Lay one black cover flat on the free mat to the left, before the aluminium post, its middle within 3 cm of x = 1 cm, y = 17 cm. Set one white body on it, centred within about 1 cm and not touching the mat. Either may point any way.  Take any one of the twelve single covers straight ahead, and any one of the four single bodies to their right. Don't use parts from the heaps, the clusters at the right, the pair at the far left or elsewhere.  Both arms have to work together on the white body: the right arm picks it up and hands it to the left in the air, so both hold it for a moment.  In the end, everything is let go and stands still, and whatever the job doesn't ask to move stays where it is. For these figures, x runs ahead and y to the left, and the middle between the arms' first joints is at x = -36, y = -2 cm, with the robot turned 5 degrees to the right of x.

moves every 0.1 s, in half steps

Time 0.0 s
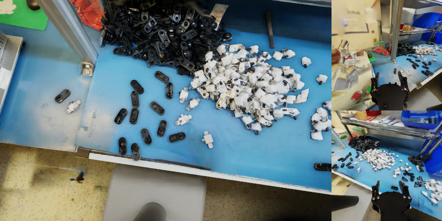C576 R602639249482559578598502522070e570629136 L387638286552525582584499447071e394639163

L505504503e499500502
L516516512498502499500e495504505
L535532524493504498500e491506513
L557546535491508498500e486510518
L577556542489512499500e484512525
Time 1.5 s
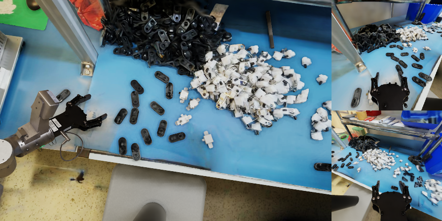C576 R602639249482559578598502522070e570629136 L453678296567550554565496424071e383646182

L584528466501516510500e486504526
L566520468500514508500e489502521
L547516475500510506500e492502517
L528508487501506504500e495502512
L513502493e497500505
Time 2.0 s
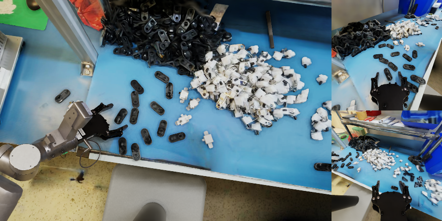C576 R602639249482559578598502522070e570629136 L465682291569554549558499419071e381646186

hold
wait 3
R499502502e500502502
R496506509e501504504
R489512521503500503500e504508507
R482518534503498505500e507514513
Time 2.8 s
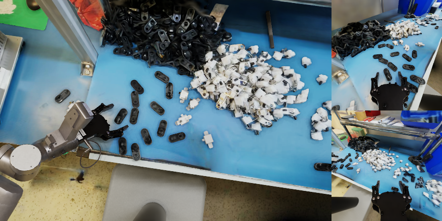C576 R602641250482559579598502521070e571630137 L466682290569554549558500418071e381646186

R474524544504498507500e509518518
R468526554504498509500e512520522
R458530560504496509500e513524526
R449532567504496509500e514526529
R438534572505496511500e513528534
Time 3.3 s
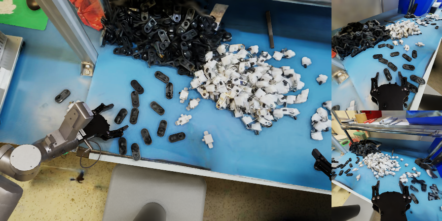C576 R593649266477554581597509522070e574636143 L466682290569554549558500418071e381646186

R428534574504494509500e513528536
R420534574502494510500e517528541
R411534572501494510500e517526543
R404532568500492508500e518524545
R394530562499490504500e518522547
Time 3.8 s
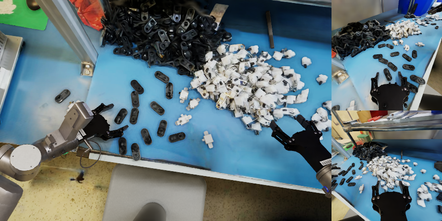C576 R573659284470551580596516525070e577643153 L466682290569554549558500418071e381646186

R390530555499490502500e518520547
R386530548499488502500e517518549
R388530537496488501500e517516549
R390528528495488497500e517514549
R391526518495488495500e517510549
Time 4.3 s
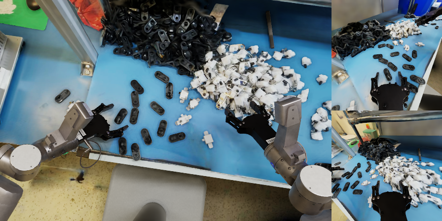C576 R547667294465555576594516531070e582647165 L466682290569554549558500418071e381646186

R397526508496488493500e518508545
R405526500496488491500e517504543
R412528494496490491500e515502544
R420526487495490489500e514502540
R430524483495488489500e514500538
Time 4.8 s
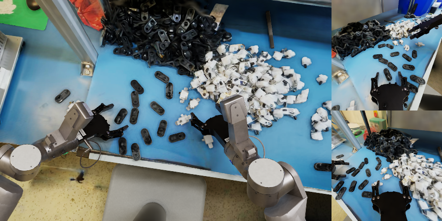C576 R526675293465561571592510538070e585648175 L466682290569554549558500418071e381646186

R442522482497490488500e513498534
R453522479497492488500e511496528
R459520477498492490500e510496524
R468516481498494490500e509496520
R475514484498494492500e507496519
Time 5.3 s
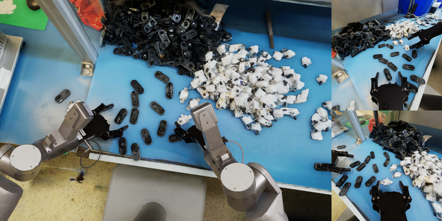C576 R516680288467566567590502543070e588647182 L466682290569554549558500418071e381646186

R482508488500494494500e505496513
R492504494e504498507
R497500497e501500504
R500500500
hold
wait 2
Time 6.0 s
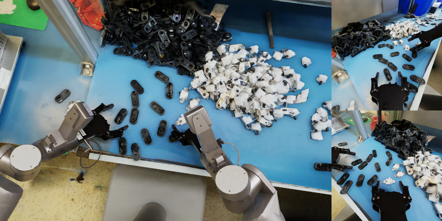C576 R514681287467567567589500545070e588647183 L466682290569554549558500418071e381646186

R500504500500500500474 L500504500500500500489
R500506500500500500474 L498506500500500500489
R500508498500500498483 L498508500500500500492
R500508498 L498508500
R500508500 L500508500
